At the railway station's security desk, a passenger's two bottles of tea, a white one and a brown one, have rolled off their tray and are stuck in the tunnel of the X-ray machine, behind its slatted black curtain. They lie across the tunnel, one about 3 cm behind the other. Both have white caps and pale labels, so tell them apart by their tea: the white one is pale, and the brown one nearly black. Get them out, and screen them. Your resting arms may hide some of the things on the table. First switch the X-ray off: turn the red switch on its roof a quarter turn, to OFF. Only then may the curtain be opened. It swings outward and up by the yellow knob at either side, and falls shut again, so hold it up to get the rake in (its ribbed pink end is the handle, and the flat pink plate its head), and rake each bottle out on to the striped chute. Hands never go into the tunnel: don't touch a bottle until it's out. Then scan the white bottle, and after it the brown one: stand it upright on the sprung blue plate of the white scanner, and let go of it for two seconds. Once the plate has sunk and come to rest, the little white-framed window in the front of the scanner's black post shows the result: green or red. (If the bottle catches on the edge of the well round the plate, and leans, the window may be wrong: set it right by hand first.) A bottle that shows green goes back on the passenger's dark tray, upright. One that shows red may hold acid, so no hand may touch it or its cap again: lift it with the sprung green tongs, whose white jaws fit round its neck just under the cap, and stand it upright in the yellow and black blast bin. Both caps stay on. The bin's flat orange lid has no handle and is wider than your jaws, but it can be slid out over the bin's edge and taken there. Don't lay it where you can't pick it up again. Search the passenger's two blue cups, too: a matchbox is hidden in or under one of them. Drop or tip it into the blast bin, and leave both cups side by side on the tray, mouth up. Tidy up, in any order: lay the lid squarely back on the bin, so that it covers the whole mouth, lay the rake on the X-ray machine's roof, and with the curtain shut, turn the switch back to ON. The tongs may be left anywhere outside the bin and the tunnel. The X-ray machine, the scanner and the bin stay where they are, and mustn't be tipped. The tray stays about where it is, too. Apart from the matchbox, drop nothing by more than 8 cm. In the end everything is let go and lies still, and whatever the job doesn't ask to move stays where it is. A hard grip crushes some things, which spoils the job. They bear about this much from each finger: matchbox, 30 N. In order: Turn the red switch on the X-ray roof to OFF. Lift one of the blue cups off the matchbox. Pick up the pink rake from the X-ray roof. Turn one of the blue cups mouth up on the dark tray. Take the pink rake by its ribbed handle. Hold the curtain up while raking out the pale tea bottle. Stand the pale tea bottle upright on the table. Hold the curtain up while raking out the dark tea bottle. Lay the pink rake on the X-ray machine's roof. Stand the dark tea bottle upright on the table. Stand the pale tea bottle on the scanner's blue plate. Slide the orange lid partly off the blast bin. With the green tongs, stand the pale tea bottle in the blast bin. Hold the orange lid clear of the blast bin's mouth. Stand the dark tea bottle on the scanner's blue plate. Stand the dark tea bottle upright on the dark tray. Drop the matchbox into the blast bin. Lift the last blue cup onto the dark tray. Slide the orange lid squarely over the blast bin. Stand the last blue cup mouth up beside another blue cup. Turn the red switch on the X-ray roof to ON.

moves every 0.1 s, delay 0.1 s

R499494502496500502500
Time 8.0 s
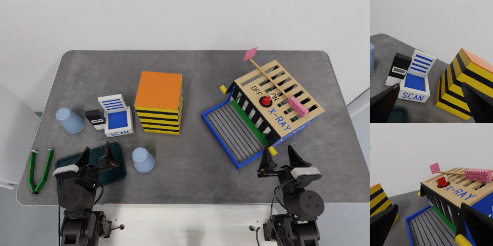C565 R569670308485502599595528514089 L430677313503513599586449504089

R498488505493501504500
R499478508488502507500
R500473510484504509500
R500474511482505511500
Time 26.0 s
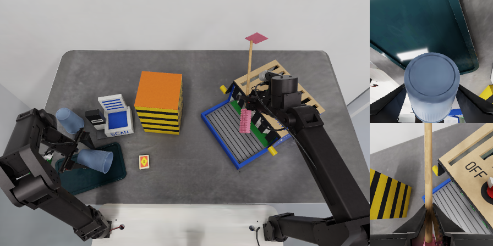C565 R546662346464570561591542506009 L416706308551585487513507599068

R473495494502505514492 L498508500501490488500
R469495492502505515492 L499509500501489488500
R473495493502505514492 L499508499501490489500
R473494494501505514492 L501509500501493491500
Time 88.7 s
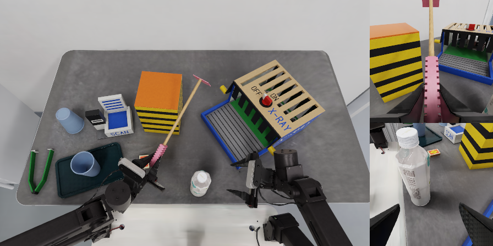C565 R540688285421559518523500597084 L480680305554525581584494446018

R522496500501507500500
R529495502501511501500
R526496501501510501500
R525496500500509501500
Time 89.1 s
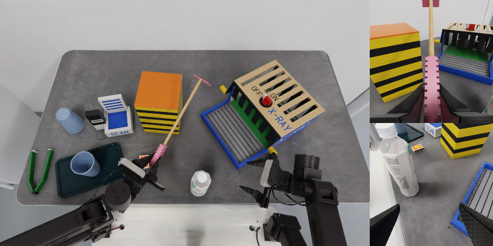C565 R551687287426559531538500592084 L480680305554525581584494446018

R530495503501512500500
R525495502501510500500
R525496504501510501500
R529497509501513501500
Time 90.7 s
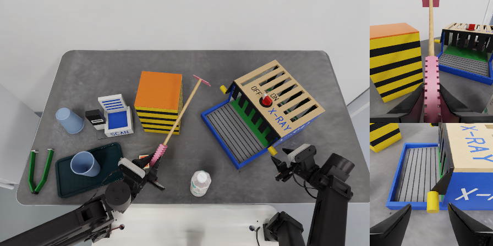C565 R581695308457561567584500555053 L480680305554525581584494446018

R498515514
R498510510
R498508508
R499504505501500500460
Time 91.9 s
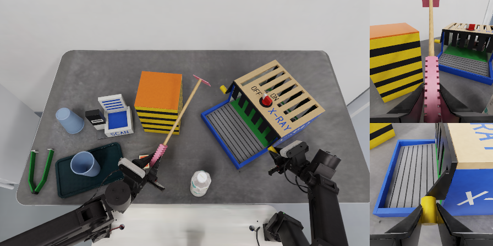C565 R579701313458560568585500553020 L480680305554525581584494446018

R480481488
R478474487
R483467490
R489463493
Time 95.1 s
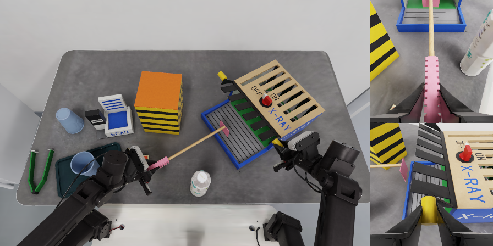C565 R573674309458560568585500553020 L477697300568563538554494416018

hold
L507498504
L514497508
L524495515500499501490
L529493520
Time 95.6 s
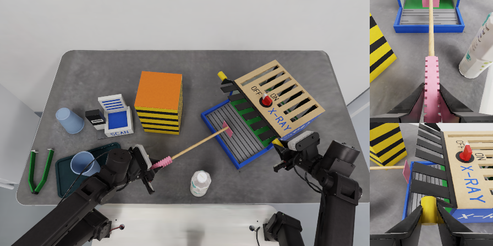C565 R573673309458560568585500553020 L481696301568563537552493415018

L526493519501498501490
L526494520501498501490
L529495521500498502490
L532495522
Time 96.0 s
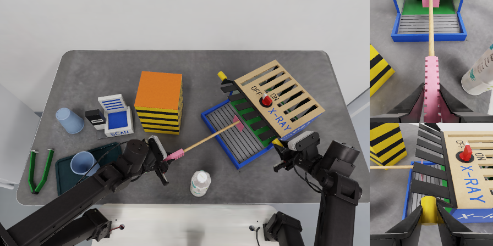C565 R573674309458560568585500553020 L492694307567565536552494415018

L532495522
L532496522500498501490
L532497522
L532498521
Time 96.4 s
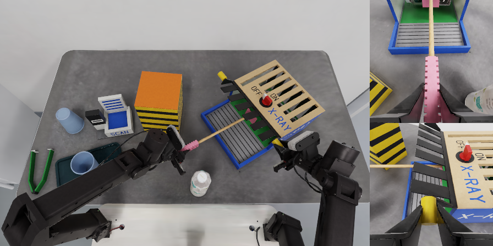C565 R573674309458560568585500553020 L504692315566566536552494415018

L532500521
L532500522
L532500522
L532500522
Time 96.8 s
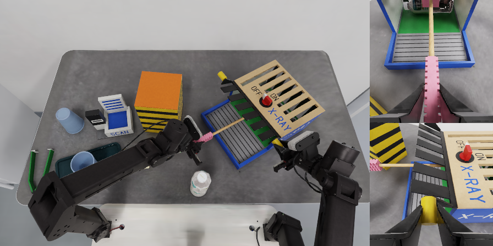C565 R573674309458560568585500553020 L517692323566566536552494415018

L531501521499498501490
L531502520499498502490
L531504520499497502490
L526505517499498502490
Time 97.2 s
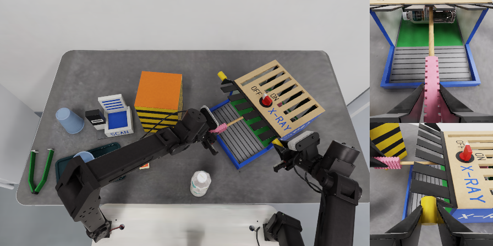C565 R573674309458560568585500553020 L528690330566566536552494415018

L523505516
L522504516
L515505510
L510506507
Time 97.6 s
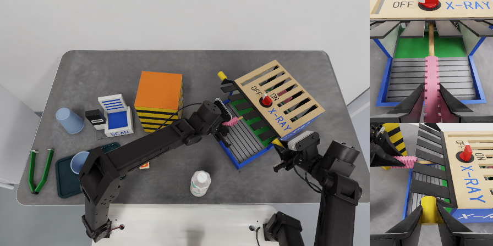C565 R573674309458560568585500553020 L540690336566566535552494415018

L510506509
L511505509
L510506507
L506509505499498503490
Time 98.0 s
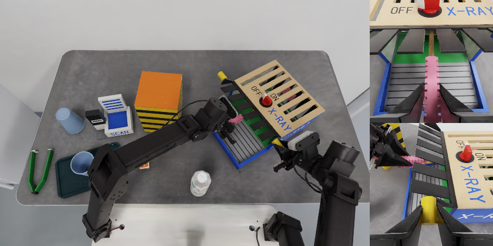C565 R573674309458560568585500553020 L544690339566567535552494415018

L503513503498498504490
L500515503498498505490
L500515502498498505490
L501514502498498505490
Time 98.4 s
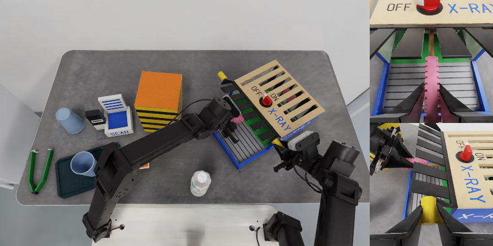C565 R573674309458560568585500553020 L545692340563569534552494415018

L501514502498498505490
L501514503498498505490
L501515503498498506490
L500512502498498504490
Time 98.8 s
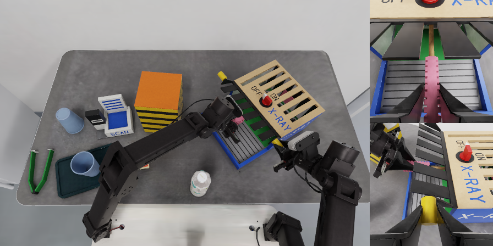C565 R573674309458560568585500553020 L546695340560573533553494415018

L499509501499499503490
L499507501
L499506501
L499507501
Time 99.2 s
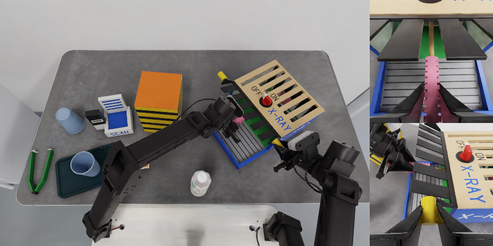C565 R573674309458560568585500553020 L546696340559574532553494416018

L499507501
L499506501
L499504501
L500502500
hold
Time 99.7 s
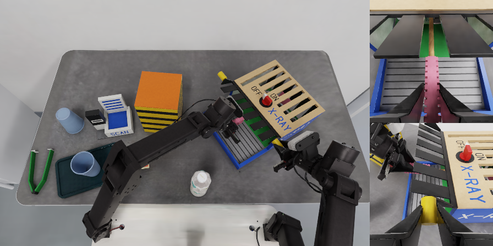C565 R573674309458560568585500553020 L546697340558575532554495416018

hold
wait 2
L494498497499500501490
L488495493499500502490
L482491490498500503490
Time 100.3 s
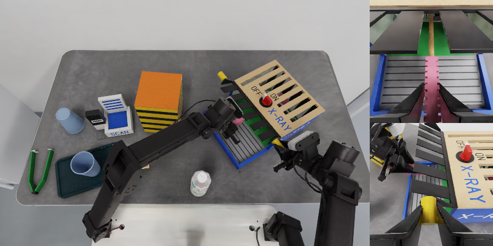C565 R573674309458560568585500553020 L545698340557576532554495416018

L479487489498499504490
L476487487497499505490
L473489486496500507490
L471489485496500507490
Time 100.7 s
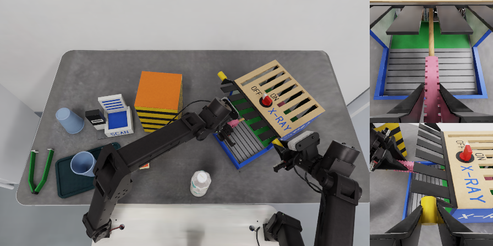C565 R573674309458560568585500553020 L539693335554578530554495416018

L471488485496500506490
L469489483497500506490
L469490483497500506490
L468492483497500506490
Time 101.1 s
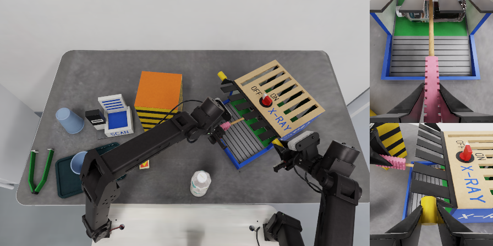C565 R573674309458560568585500553020 L529689330550582527555495417018

L467493483497501506490
L467494483498501505490
L467494482498500504490
L468496482499500503490
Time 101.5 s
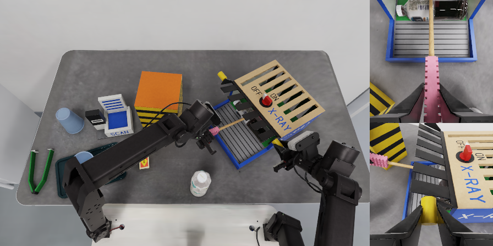C565 R573674309458560568585500553020 L518687324545586525555495417018

L468497482
L470499483
L470499483
L472499484
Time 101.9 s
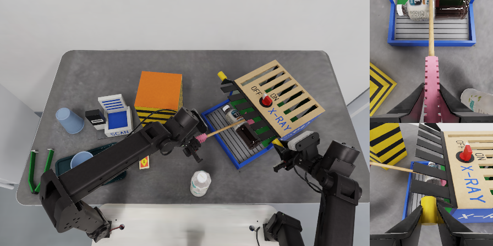C565 R573674309458560568585500553020 L507687317543587525556496417018

L473500484
L478499486
L482498489
L487497491
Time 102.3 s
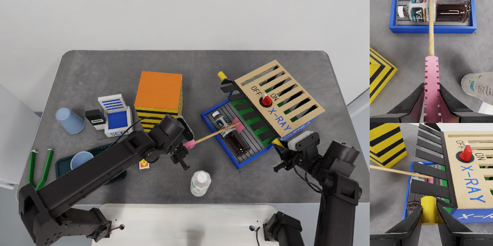C565 R573674309458560568585500553020 L498688312542587525556496417018

L489497492
L493497494502502495490
L496496496505502490490
L496499496507501487490
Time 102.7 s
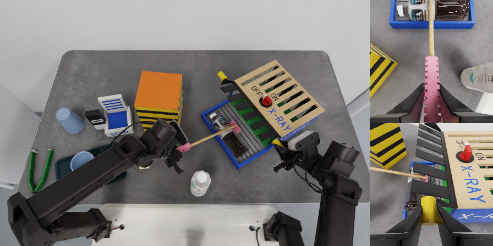C565 R573674309458560568585500553020 L494688310545586526556496417018

L495501496507501487490
L496503497507501489490
L497501498506501491490
L498499498505502492490
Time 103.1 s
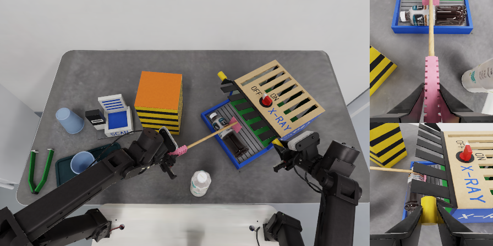C565 R573674309458560568585500553020 L492691308554578531556495417018

L499498498504502493490
L499499498504502494490
L498500498504501494490
L498499498503501495490
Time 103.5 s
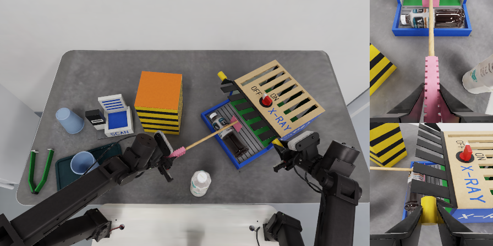C565 R573674309458560568585500553020 L491694308560573534555494417018

L500496499503501496490
L502494500502502497490
L502494500501502498490
L501495499
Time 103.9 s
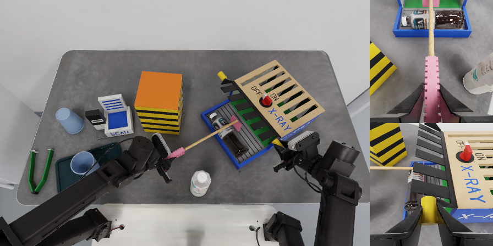C565 R573674309458560568585500553020 L490694308561570536555495417018

L501495499
L501496499
L501497500
hold
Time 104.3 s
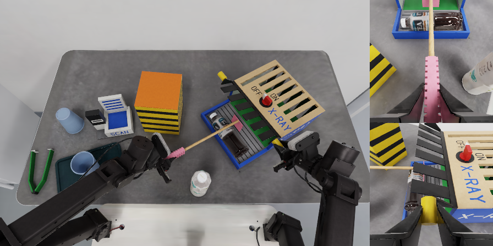C565 R573674309458560568585500553020 L490693307563570535554494416018

hold
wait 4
L492499495501499499490
L484499491501499498490
L475496486501500497490
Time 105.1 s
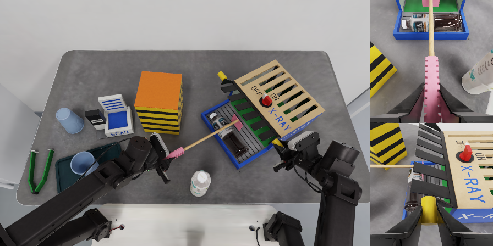C565 R573674309458560568585500553020 L489692307564568536554495416018

L470494482501501497490
L479495485
R496506498 L489486491
R492513496 L493475496499501500490
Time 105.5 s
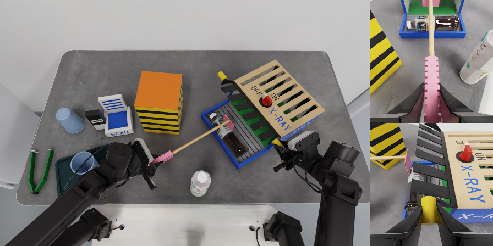C565 R573674309458560568585500553020 L480688302566565538554494416018

R493513496 L495472499
R495517497 L498471500
R496522498 L498470500
R496526498 L499465501499500500490
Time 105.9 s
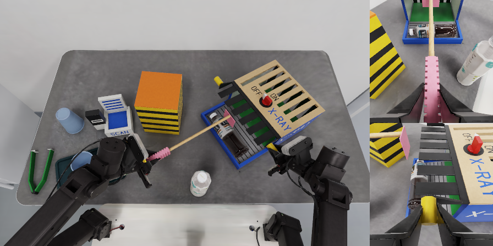C565 R570680307456560567585502553020 L479677303567564538554495416018

R499515500 L499479500
R504519503 L499485499
R507528505 L499484500
R507522505 L500485500
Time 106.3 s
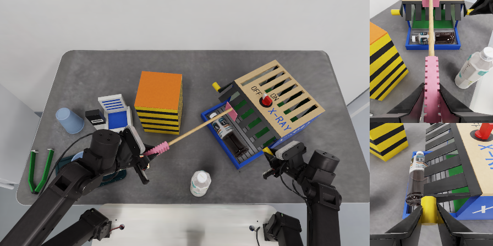C565 R570689308457561567585501553020 L479667303567564538554494416018

R510517507 L500495500
R514519509 L500503499
R516516510 L500502499
R514511509
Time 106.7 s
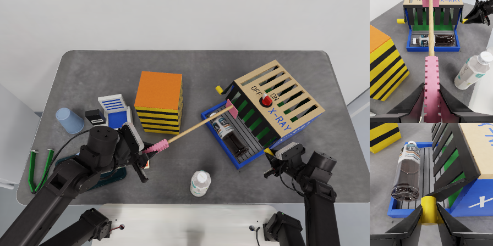C565 R575698310459561568585499553020 L478664303567564538554494416018

R510506506
R507504504
R501501501499500503527
R499500500499500502527
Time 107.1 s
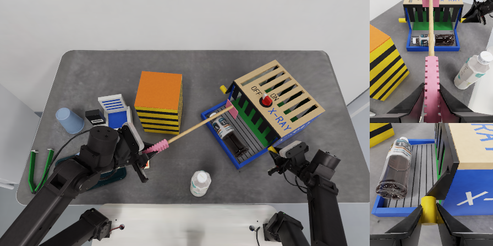C565 R580701313459561568585498552023 L478664303567564538554494416018

R497499499499499502520
R495500497498498503500
R494500497499498503500
R494500496499498503500
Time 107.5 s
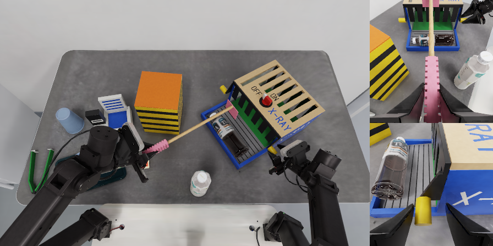C565 R581701314461561569586497551046 L478664303567564538554494416018

R494500497499498503500
R498495494497500503500
R502489492495501504500
R503478487491503507500
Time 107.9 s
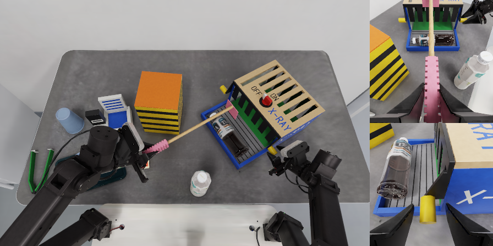C565 R580700313459561567586501552046 L478664303567564538554494416018

R501472483487505509500
R488470484484507510500
R478473486483508511500
R483485490487507508500
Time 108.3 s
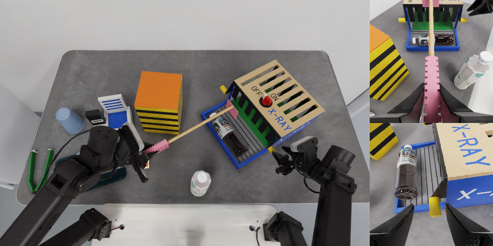C565 R578688308456566561588516546046 L478664303567564538554494416018

R482487493487508506500
R476484494486509506500
R479483496489509505500
R480484496488511506500
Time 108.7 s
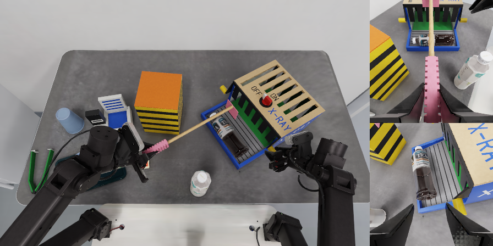C565 R569680306455571554589529536046 L478664303567564538554494416018

R477482496487512506500
R480483497489511505500
R480484497489513504500
R477482497488515504500
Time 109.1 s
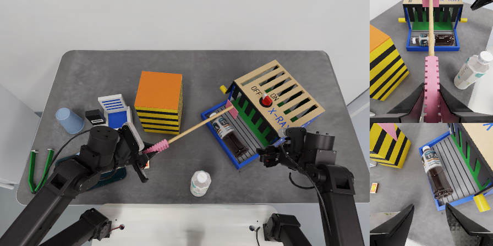C565 R559673304455575548589539523046 L478664303567564538554494416018

R482483498491514503500
R482485499491515504500
R477484499491517504500
R480485500493515503500
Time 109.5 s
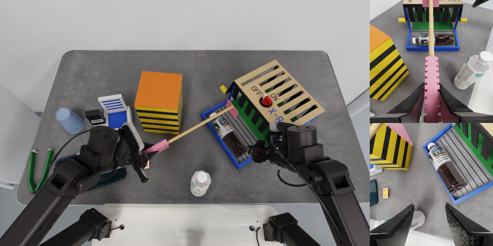C565 R549666303457579544589545506046 L478664303567564538554494416018

R481486501493516503500
R476486501493518504500
R480489501495515504500
R480490502495516504500
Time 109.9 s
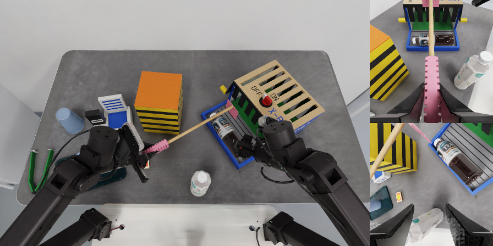C565 R539660303459581543587549491046 L478664303567564538554494416018

R475489503494518504500
R479491503496515503500
R479493504496516503500
R474492504496518504500
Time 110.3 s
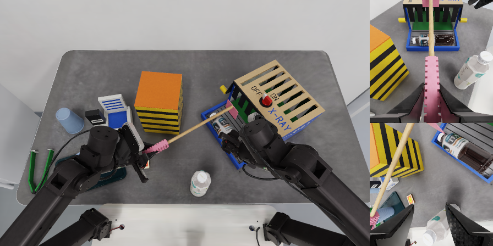C565 R527655303462582543581552472046 L478664303567564538554494416018

R477494504497515504500
R478496505497516504495
R473496505498517505495
R475498505499515504500
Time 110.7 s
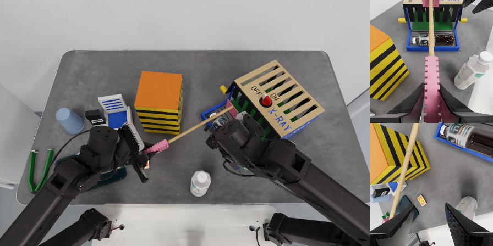C565 R518653304464582544573554458045 L478664303567564538554494416018

R475497506500516505500
R471495507501517507500
R475497506501514506500
R475499508502514507495
